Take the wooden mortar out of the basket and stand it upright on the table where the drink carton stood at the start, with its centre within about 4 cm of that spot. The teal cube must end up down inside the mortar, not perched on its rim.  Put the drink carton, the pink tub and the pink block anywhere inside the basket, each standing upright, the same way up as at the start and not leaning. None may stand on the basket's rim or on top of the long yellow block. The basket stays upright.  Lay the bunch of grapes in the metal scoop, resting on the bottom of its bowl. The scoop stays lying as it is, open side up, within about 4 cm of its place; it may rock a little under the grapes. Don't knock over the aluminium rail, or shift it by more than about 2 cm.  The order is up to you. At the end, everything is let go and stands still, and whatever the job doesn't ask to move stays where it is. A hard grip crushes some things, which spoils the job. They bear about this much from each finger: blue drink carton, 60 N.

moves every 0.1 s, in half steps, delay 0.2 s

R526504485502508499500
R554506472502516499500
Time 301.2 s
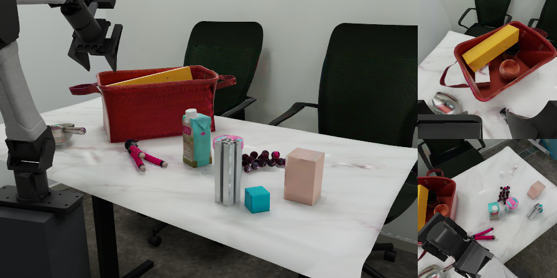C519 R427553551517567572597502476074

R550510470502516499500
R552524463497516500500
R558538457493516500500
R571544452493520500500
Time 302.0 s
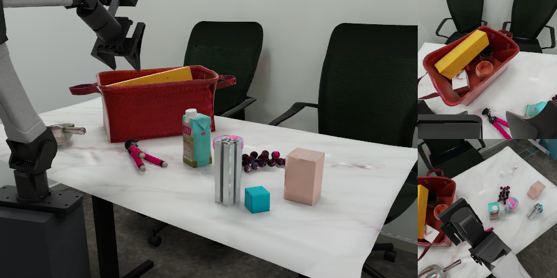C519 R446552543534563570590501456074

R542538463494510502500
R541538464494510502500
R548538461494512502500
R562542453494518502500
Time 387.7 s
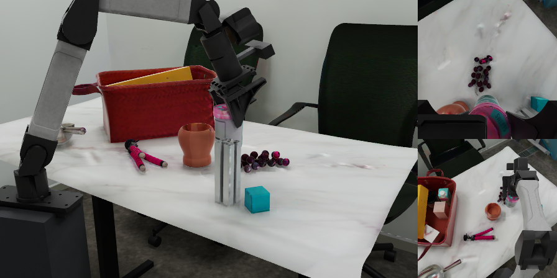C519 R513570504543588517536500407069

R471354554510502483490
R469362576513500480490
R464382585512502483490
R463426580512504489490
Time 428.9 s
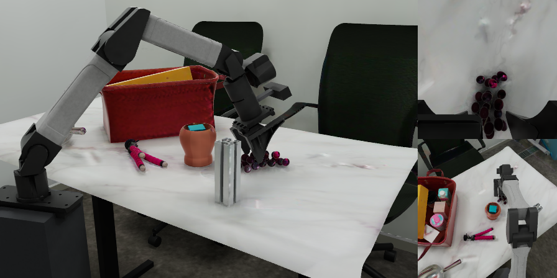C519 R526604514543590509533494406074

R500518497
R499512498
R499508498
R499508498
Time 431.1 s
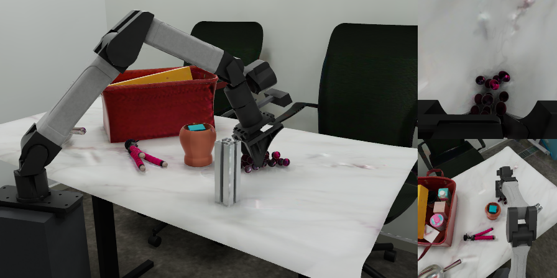C519 R526607514543590509533494406055

R516422508506490488490
R508390504506480491490
R493346500507468490490
R506352508510474483490
R501324512513466478490
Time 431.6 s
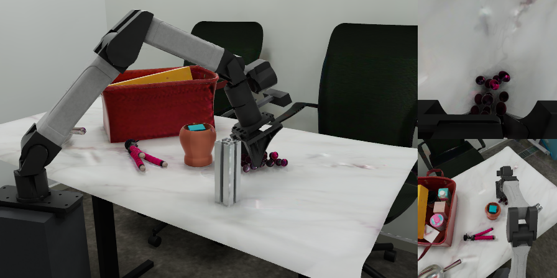C519 R523605511537592510540494408055

R506352515512474479490
R482346509511466484490
R462334503509458486490
R471356504509466486490
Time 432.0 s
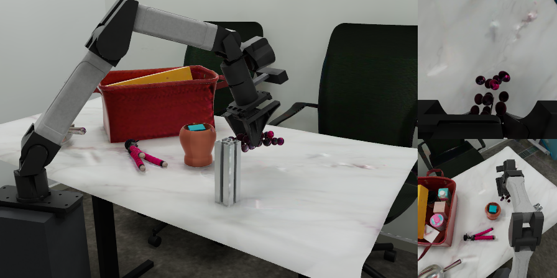C519 R522592511537592516550495414055

R467350512513462478490
R446352511513456480490
R418368511509452486490
R415386516508452484490
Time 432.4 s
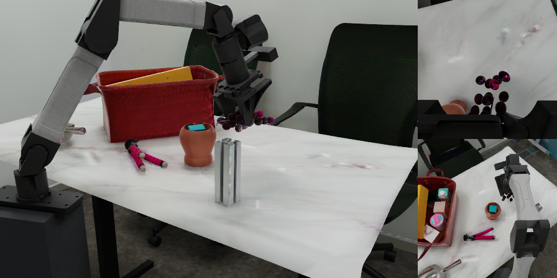C519 R515578510532592523564497424055

R416412518506458488490
R408438524504458492490
R403452530502458493490
R399454528502458493490
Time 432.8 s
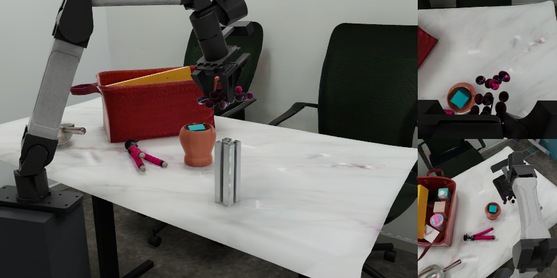C519 R503565509529591531578496438055

R399454528504458492490
R400456527506460491490
R398462527506462491490
R424466522505472494490
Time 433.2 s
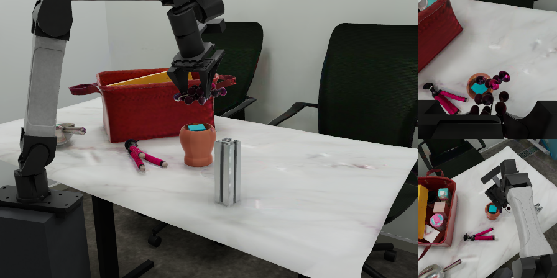C519 R489564512522591535589496455055

R424470522505472494490
R418476521505470494490
R404478525505466494490
R424472522507472492490
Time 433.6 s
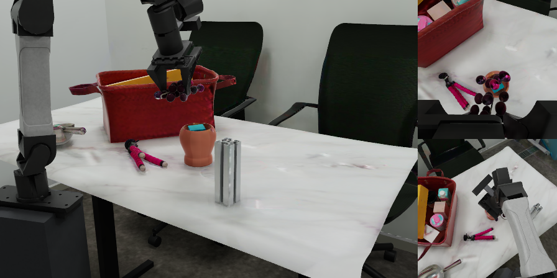C519 R475564515515592537595496471054

R426472521508472491490
R418478521507472492490
R406482525506468495490
R427478522508474494490
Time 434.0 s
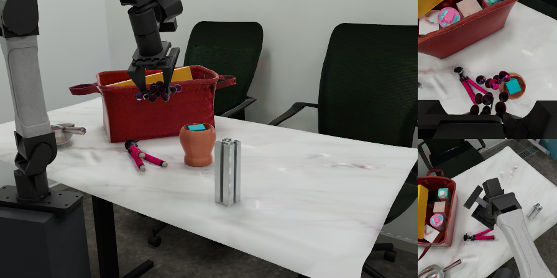C519 R463564518510592538599495485054

R428480521508474494490
R421484522508472494490
R408486527508468494490
R427482520508476494490
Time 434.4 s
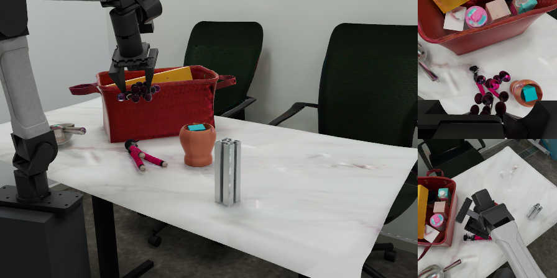C519 R453565521505592539600495498054

R430482520508478494490
R427486522508478494490
R414490525506474495490
R432486516506484495490
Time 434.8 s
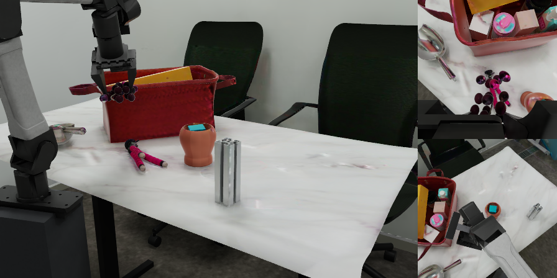C519 R440566525499592540599494515054

R434486519508484497490
R431488524508482497490
R417490530506478498490
R436490521506484498490
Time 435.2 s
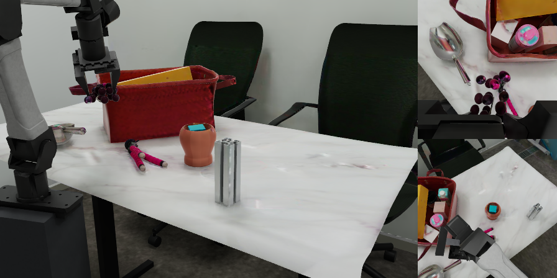C519 R427568530493592540595493532054

R439494526506486498490
R437500532503484498490
R424504539502478499490
R443502530500484500490
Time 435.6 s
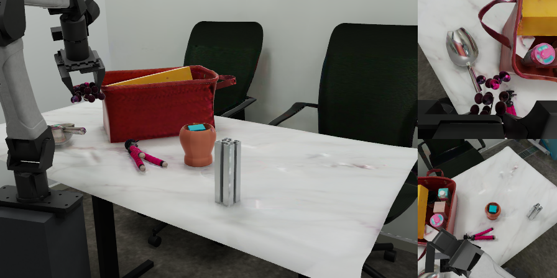C519 R416568535489591540589491544054

R445498536504486499490
R440494547507484500490
R430496557507478500490
R446488548507484500490
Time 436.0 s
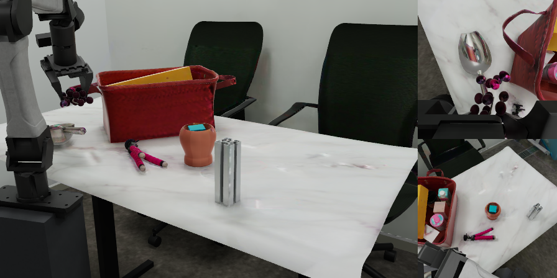C519 R407573540484592536583493555054

R448484554510484500490
R446486561511482502490
R436492571511476502490
R448490554508480501490
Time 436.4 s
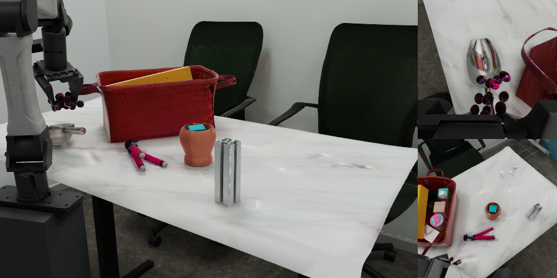C519 R400577546481593533578494563054

R448492554510478503490
R449492558511478504490
R445494564511478504490
R448494554509480506490
